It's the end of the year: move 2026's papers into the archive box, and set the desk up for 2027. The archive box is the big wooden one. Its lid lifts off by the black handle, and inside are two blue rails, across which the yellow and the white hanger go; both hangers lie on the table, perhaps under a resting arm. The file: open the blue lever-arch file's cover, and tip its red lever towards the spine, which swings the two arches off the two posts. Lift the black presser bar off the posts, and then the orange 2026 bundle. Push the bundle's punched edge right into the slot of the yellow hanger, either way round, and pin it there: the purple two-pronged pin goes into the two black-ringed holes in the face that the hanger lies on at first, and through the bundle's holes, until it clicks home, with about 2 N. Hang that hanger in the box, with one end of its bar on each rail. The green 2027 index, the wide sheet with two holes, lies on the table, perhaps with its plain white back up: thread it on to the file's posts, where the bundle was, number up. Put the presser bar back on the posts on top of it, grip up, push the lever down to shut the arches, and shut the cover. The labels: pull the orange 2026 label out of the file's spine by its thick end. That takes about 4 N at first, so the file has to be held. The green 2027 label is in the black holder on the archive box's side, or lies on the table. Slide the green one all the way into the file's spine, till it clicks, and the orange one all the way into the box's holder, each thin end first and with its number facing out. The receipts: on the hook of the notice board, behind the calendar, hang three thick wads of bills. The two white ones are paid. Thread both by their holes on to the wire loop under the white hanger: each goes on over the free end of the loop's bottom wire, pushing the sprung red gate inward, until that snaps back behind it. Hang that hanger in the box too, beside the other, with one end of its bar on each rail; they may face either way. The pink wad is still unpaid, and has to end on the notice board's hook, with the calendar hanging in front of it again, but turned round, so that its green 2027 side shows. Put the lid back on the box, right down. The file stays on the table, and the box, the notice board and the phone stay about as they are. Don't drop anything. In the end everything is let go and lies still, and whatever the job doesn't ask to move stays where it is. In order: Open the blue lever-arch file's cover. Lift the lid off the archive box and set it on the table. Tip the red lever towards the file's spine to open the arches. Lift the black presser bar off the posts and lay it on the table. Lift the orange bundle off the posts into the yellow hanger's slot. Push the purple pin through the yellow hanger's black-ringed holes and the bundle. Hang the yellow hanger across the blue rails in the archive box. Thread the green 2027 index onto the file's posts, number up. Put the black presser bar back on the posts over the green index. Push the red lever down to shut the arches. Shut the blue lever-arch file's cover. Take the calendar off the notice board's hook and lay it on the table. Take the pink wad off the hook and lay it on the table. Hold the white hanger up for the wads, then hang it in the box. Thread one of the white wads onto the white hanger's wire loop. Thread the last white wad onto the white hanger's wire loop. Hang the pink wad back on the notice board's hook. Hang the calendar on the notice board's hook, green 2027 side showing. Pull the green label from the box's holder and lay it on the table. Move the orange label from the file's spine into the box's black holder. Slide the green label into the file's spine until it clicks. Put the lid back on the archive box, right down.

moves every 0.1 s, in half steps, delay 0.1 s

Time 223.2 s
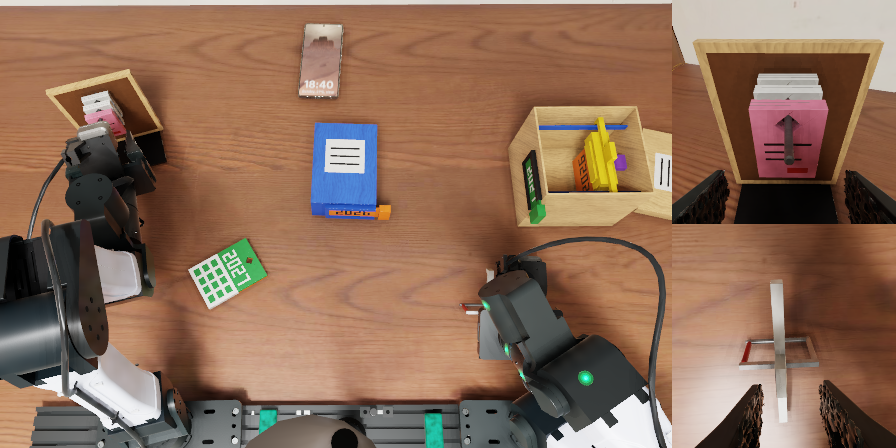C570 R557701288505590544600495497031 L413690355475521594597500526059

R488500502501498508500
R488500502501498508500
R488500502499498506500
R490500500
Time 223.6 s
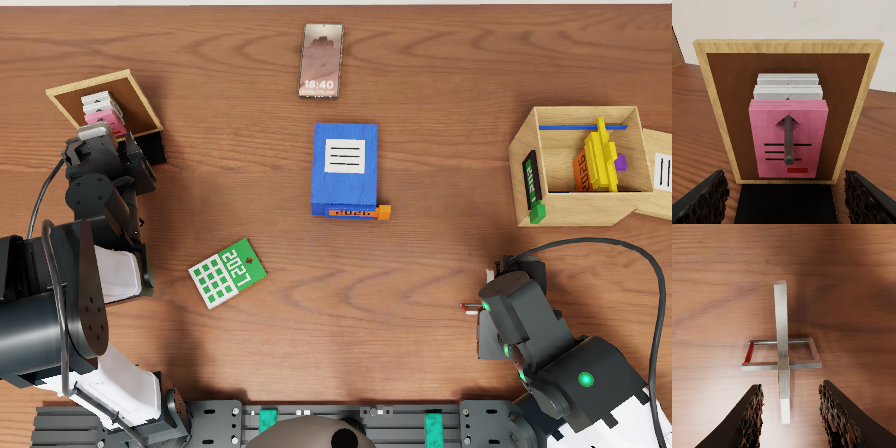C570 R557701288504589545600497498031 L413690355475521594597500526059

R494500499
R496500499
hold
hold
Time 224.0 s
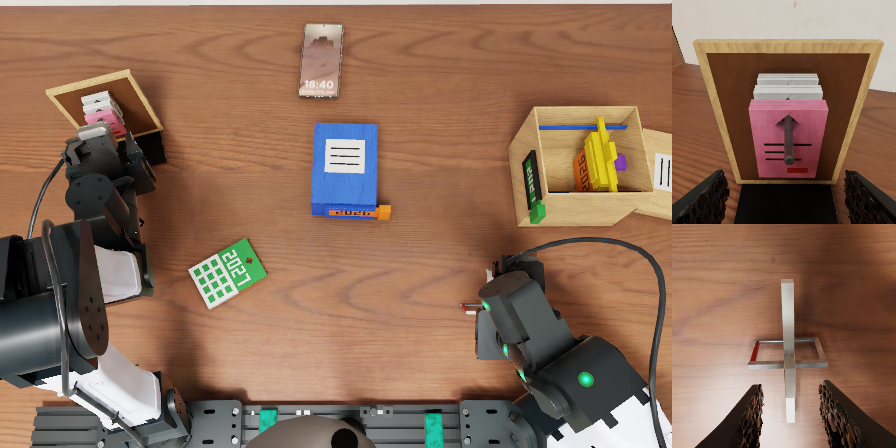C570 R556701288502590544600498498031 L413690355475521594597500526059

hold
hold
R502508498504504501500 L502498512504498503500
R505516493508508499500 L502496527505498505500
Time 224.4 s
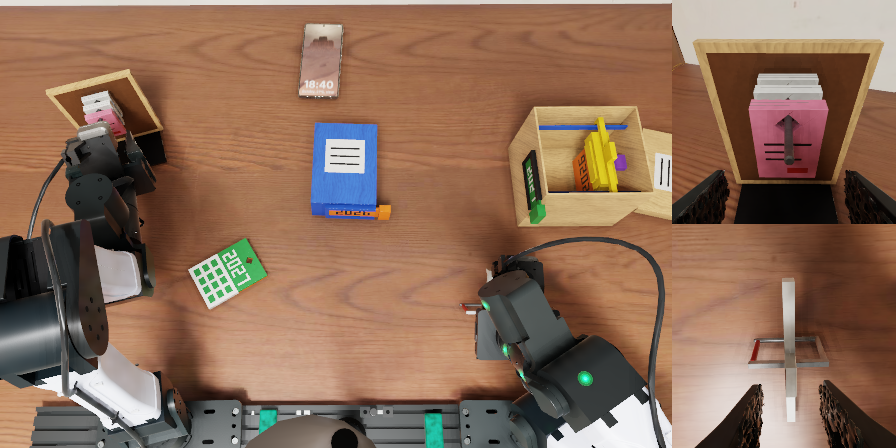C570 R556701288502590544600499499031 L413690355475521594597500526059

R507516493508508499500 L504496523505498505500
R512518500504510499500 L501498516501498504500
R512520504500508498500 L500502512
R512524502 L502504514498500502500
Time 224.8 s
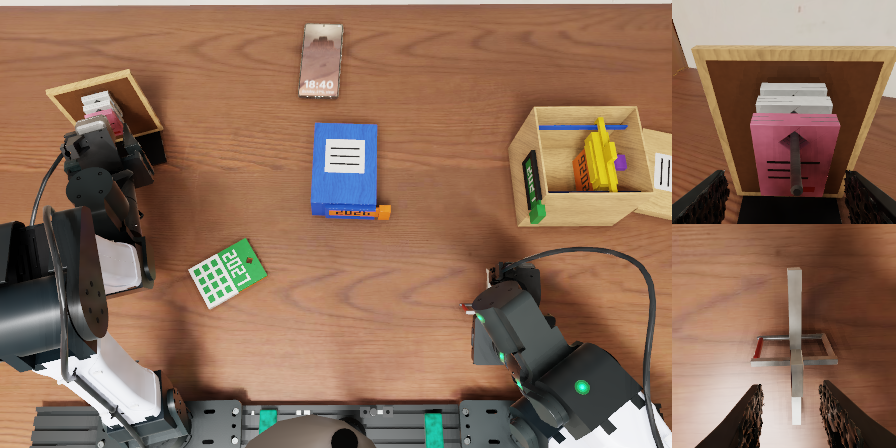C570 R555704287501589546600500498031 L411689359473519594596500528059

R511522498 L502506511
R510518500 L500504510
R508516503 L500504512
R508516503 L500506512
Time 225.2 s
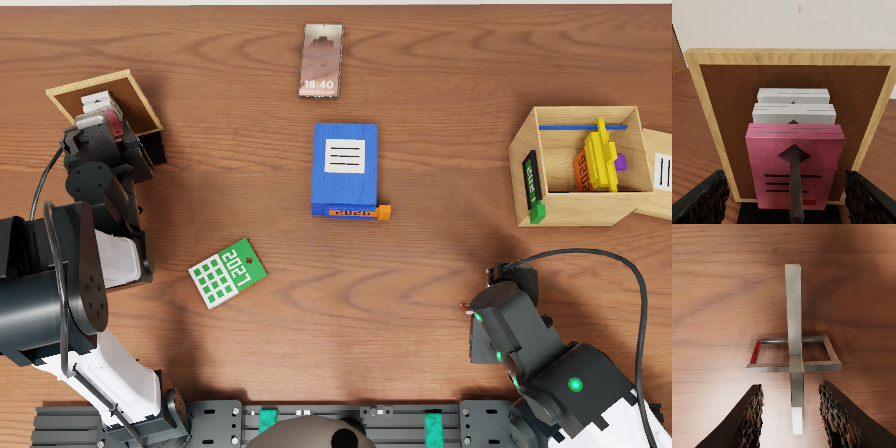C570 R555706288501589546600500497031 L411690360473519594596500528059

R508516501 L503504509
R508516503498500500500 L505504505498504500500
R506512501 L506502501
R505510497 L504502501
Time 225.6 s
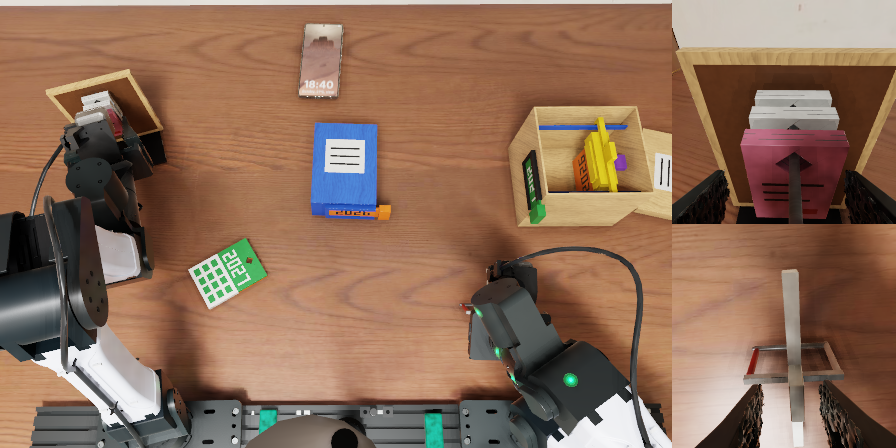C570 R555708289501588547600501496031 L411690362473520594596500528059

R505508497 L504502501
R505506497 L504502501
R505506497 L504502501
R505506497 L504502501
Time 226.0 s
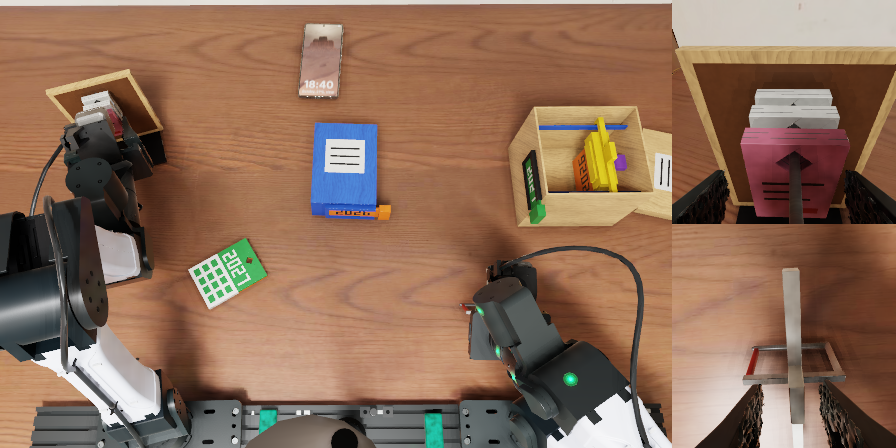C570 R555708289501589546600501496031 L411690362473520594596500528059

R504504499
R504502499
hold
hold
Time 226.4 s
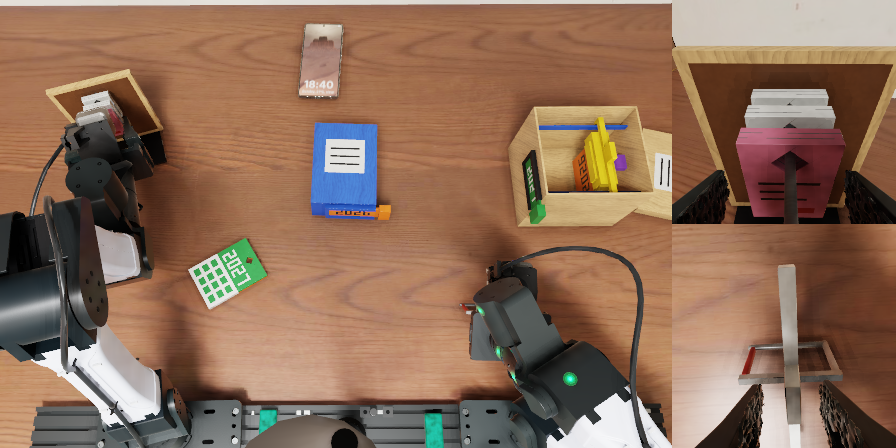C570 R556709289502589546600500496031 L411690362474520594596500527059

hold
R500500500500500500469 L500500500500500500460
R500500500500500500469 L500500500500500500460
R500500500500500500491 L500500500500500500461
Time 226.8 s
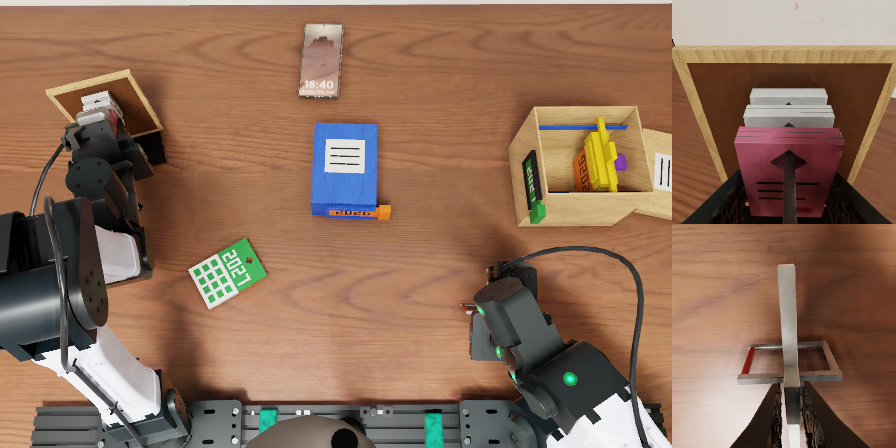C570 R556709289502589546600500497009 L411691362474520594596500527039

R500500500500500500494 L500500500500500500462
R500500500500500500493 L500500500500500500462
R500500500500500500493
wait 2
L503496496
L507494493502498500490
L508494491
L508494491
L508494491
L508494491
L508494491
L508494491
L504494490
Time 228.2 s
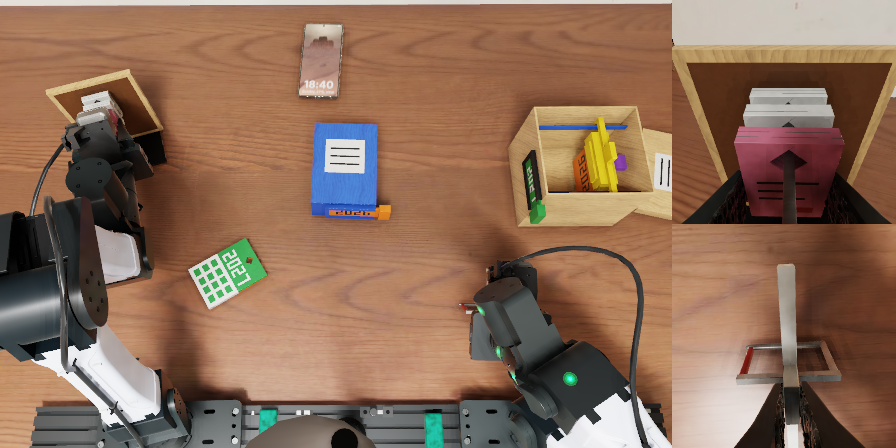C570 R556709289502589546600500497008 L411691362474520594596500526039

L503494492
L503494496
L500494500
L500494500
